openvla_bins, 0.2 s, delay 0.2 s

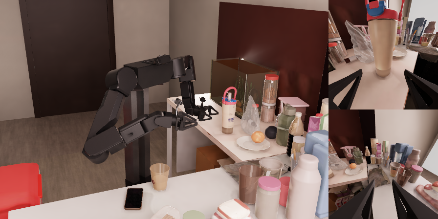R 141 59 1591, 99 10 7, 3 31 -95, 40. L 322 39 2231, 84 23 -48, -54 30 -79, 99. Base. Camera 896, 0 -94 -34

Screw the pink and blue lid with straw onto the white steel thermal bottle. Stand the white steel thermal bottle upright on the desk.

done
